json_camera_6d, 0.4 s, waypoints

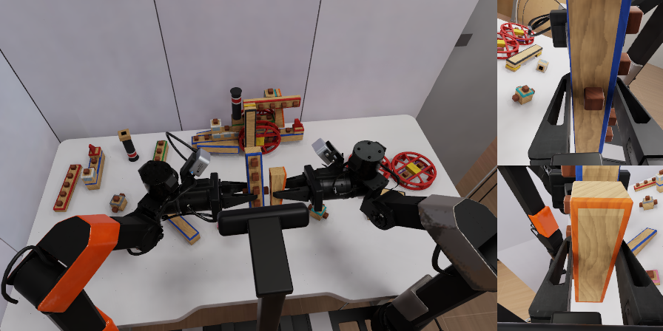R 59 51 710, -100 8 -3, -7 -48 87, 31. L 5 54 708, 99 -10 5, 9 49 -87, 32. Camera 830, 0 -62 -78
{"right": {"position": [0.059, 0.051, 0.710], "rotation": [-0.053, -0.874, -0.483, -0.069, -0.479, 0.875], "gripper": 0.031}, "left": {"position": [0.005, 0.054, 0.708], "rotation": [-0.062, -0.869, -0.491, 0.091, 0.485, -0.870], "gripper": 0.032}}

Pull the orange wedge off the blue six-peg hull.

{"right": {"position": [0.075, 0.052, 0.708], "rotation": [-0.054, -0.870, -0.489, -0.076, -0.485, 0.871], "gripper": 0.000}, "left": {"position": [-0.009, 0.058, 0.707], "rotation": [-0.059, -0.870, -0.490, 0.084, 0.485, -0.871], "gripper": 0.000}}
